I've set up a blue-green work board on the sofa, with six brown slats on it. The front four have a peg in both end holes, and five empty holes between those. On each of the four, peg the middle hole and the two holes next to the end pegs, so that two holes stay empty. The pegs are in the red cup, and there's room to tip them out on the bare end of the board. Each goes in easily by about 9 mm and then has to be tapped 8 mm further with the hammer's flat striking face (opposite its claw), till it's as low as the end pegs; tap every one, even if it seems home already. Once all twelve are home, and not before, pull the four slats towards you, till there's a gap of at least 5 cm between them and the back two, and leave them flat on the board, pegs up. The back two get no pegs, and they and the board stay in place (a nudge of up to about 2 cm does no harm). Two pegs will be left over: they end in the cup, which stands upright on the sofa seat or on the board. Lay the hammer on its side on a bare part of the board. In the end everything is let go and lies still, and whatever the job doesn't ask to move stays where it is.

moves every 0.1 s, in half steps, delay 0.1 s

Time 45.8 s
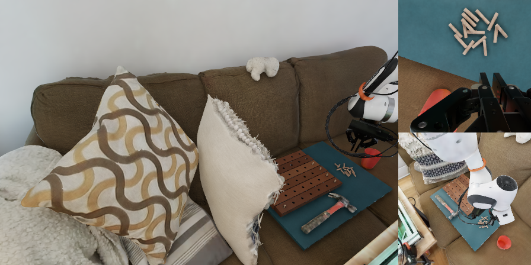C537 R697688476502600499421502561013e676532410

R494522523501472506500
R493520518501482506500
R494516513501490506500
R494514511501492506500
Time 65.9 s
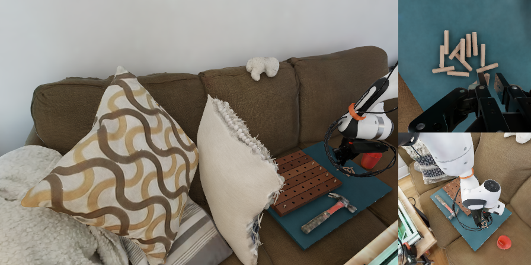C537 R683705468501600497400500490018e676543413

R500520510506502501500
R500520510506502501500
R499522508506502501500
R499522508506502501500
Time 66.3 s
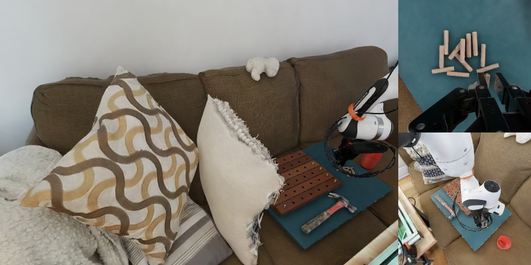C537 R683706468501600497400500490018e676544413

R499524508506502501500
R499524508506502501500
R499522508506502501500
R499518508506502501500
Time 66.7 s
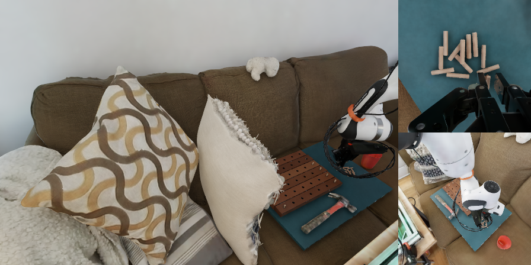C537 R683707468501600497400500490018e676544413

R500516510506502501500
R500516510506502501500
R499514506
R499512504
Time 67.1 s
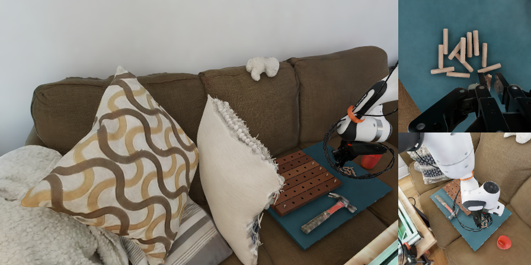C537 R683708469501600499400501490018e676546414

R498506502
hold
R498500502500502502482
R500500500500502500482
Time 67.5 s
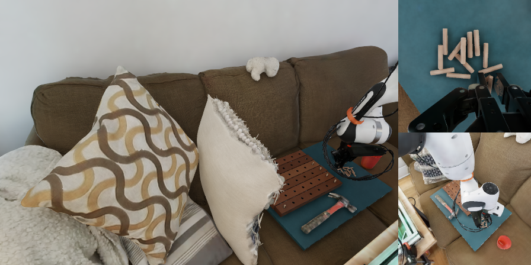C537 R683709469501600499400501491015e676547414

R500500498500500500485
R499502496
R499500496
R499500496
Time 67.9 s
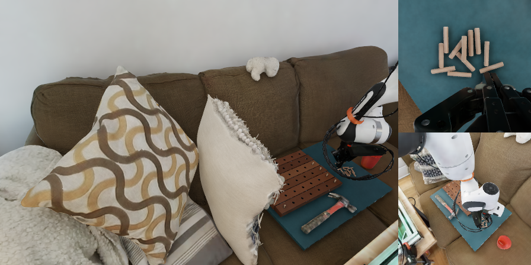C537 R683709469501600500400501491005e676546414

R499500496
R499500496
R499500496
R499500496
R499500496
R499500496
R499500496
R499500496
R499500496
R499500496
R499500496
R499498486
R501494473
R501478471
R502460469
R514446477498512500496
R529434493498524500496
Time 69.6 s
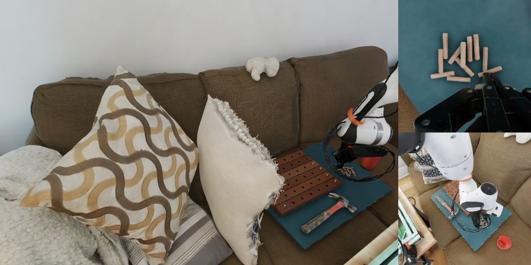C537 R683708466501600499400501492005e677545413

R545426510500540500496
R556424518500550500496
R560426517498556500496
R560428517498558500496
